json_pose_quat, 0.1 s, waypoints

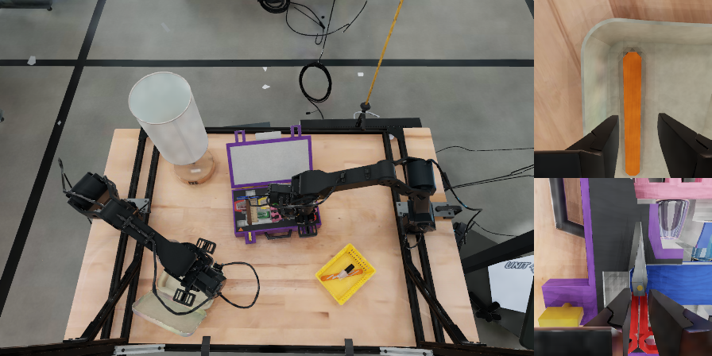R 21 -96 61, 0 0 -100, 99 12 0, 10. L -168 215 59, 0 0 -100, -95 32 0, 24. Camera -299 4 1055, 41 1 -91, 1 -100 -1
{"right": {"position": [0.021, -0.096, 0.061], "rotation": [0.001, -0.663, -0.749, -0.002], "gripper": 0.010}, "left": {"position": [-0.168, 0.215, 0.059], "rotation": [0.002, -0.585, 0.811, 0.000], "gripper": 0.024}}

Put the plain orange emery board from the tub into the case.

{"right": {"position": [0.019, -0.094, 0.056], "rotation": [-0.001, -0.664, -0.748, 0.000], "gripper": 0.000}, "left": {"position": [-0.168, 0.214, 0.059], "rotation": [0.001, -0.587, 0.810, 0.000], "gripper": 0.025}}
